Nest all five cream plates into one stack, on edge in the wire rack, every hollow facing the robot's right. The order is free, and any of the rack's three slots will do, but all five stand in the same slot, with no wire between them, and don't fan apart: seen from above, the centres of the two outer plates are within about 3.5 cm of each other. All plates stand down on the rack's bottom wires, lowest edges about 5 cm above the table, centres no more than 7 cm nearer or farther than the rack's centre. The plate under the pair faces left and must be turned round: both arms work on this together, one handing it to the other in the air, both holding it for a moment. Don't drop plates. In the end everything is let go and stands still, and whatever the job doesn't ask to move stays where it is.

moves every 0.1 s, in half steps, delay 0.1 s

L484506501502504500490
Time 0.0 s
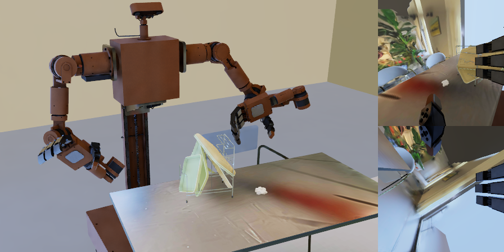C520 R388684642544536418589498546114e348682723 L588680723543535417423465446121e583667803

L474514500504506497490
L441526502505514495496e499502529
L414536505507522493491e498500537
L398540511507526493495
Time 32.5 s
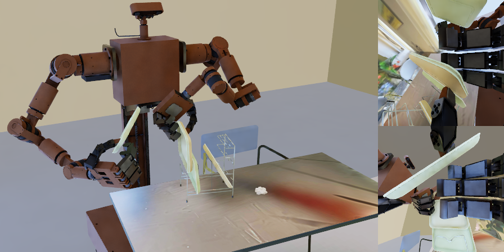C520 R435657638524441577410456495000e319671697 L492669691536538415407515467000e558649749

L513498502
hold
hold
hold
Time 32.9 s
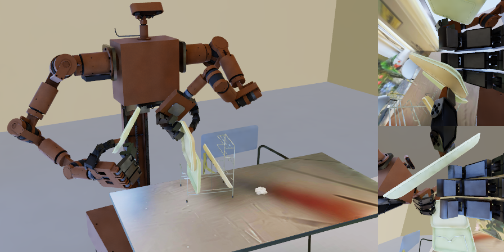C520 R435657638524441577410456495000e319671697 L494669692537538415407517467000e559648749

L496504499
L493508497499500496500
L489518496498500490500
L485526494500500486500
L481534493503500479500
L475540494504500475500
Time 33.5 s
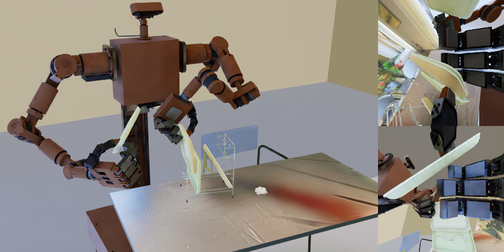C520 R435657638524441577410456495000e319671697 L492673691540535415409525467000e556647748

L473542495505500473500
L473544495505500473500
L481544495503500481500
L489546498502498487500
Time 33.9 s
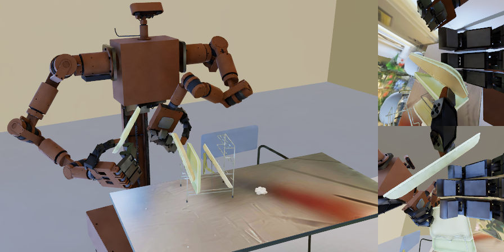C520 R435657638524441577410456495000e319671697 L487683690546530417415542468000e547644743

L496546499502498489500
L496542499501498492500
L496532499501498494500
L500524500e502496498
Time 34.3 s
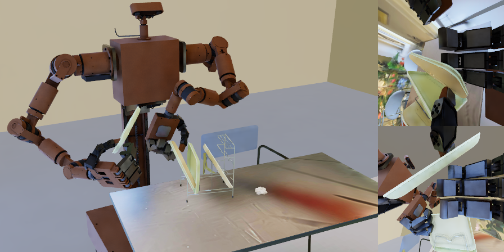C520 R435657638524441577410456495000e319671697 L486691689550527418419548467000e543644743

L500520500501498496500e506494497
L502520500
L500514500500498498500
L500508500
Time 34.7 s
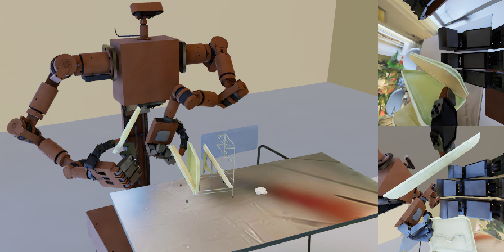C520 R435657638524441577410456495000e319671697 L486696689551527419421551467000e543644743

L502504500
hold
hold
hold
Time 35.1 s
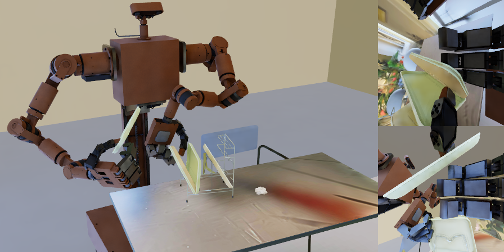C520 R435657638524441577410456495000e320672697 L486696689552527419421551466000e543644743

R516498497 L500500500500498500514
R534494494500502500500 L498500500500498500508
R571484486498506500500 L498500500500500500514
R600476481500508500500 L498500502500500500513
R612470479502508500500 L498502502500500500522
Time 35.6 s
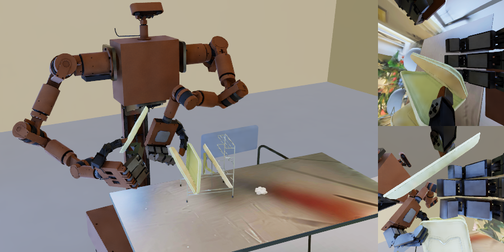C520 R445656636527442577411455498000e328675696 L486696689552526419421551466022e543644743

R612470481502506502500 L496502503500500500516
R583478486 L494500503500500500522
R551484491502502500500 L493500505500500500516e501490494
R524494496 L486496523500498500512e502494498
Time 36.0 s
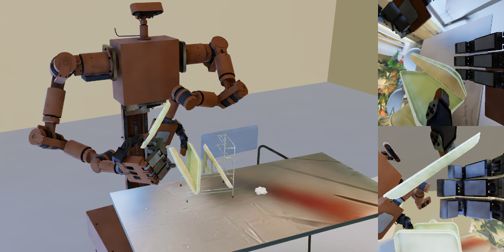C520 R465650632530442576411455501000e346680697 L485697690552526419421551466057e543645743

R508498499 L480492538500500500505
L474488551
L472486560
L480460528503500518500
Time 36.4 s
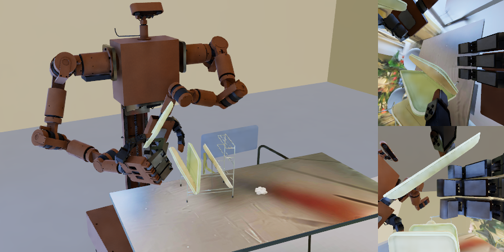C520 R467650632531441575411455501000e348680697 L481695698552526419421550465065e543645744

L491432493504500536500
L491408461496502549500
L485396446487506557500
L479392449479514556500
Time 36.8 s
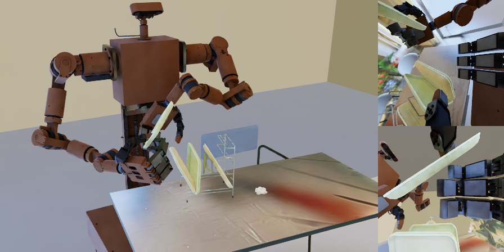C520 R467650632531441575411455501000e348680697 L477679696541538417409527468064e549647746

L474392456472518551500
L474392464465520547494
L474392468461520545494
L482394467459516544500
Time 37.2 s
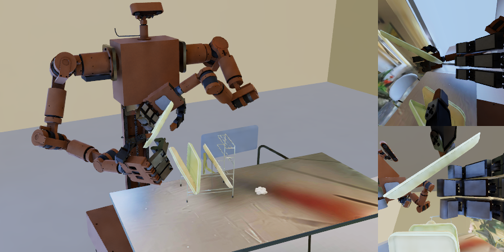C520 R467650632531441575411455501000e348680697 L471656686514527405403485481058e555650750

L490394463458512542500
L509408446458502538496
L524422429457494534500
L526454441471490521500
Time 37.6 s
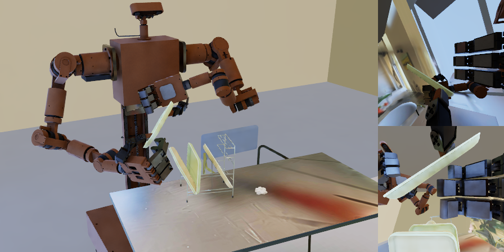C520 R467650632531441575411455501000e348680697 L470634677503496400411454499052e556655754

L519478458484492513500
L508492478493496505500e485510505
L503500493e488506502
hold
